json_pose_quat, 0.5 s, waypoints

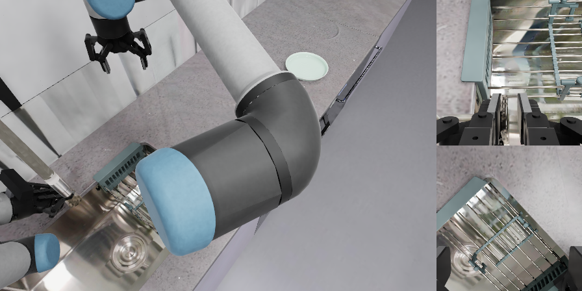R 332 -304 379, 0 0 -100, -68 -73 0, 85. L 345 4 128, 1 -71 -71, -100 1 -2, 14. Camera -211 6 856, 35 -45 -82, -79 -61 0
{"right": {"position": [0.332, -0.304, 0.379], "rotation": [0.000, 0.930, -0.366, -0.002], "gripper": 0.085}, "left": {"position": [0.345, 0.004, 0.128], "rotation": [0.267, 0.648, -0.658, 0.275], "gripper": 0.014}}

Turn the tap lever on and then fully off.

{"left": {"position": [0.338, 0.002, 0.121], "rotation": [0.230, 0.635, -0.669, 0.310]}}
